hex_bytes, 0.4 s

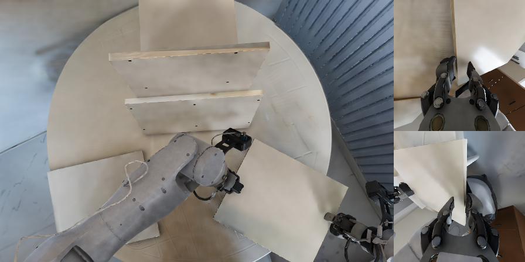R 335 833 -114, -38 89 25, 76 46 -47, 26. L 86 834 -29, 40 88 -24, 77 -47 -44, 26. Camera 896, -1 99 14, 100 1 0

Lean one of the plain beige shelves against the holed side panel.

8D167087F8086BB5E3D216C073D72E7EA9385D3D1F
